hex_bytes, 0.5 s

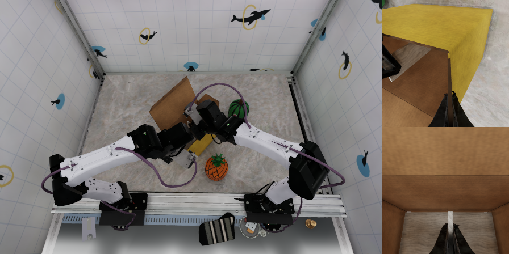R -22 755 447, -56 68 47, 64 0 77, 4. L -81 721 338, 15 87 47, -56 46 -69, 2. Camera 946, -3 87 50, 100 3 0

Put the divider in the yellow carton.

7E88018188057E0802D57800800800800800800FFF
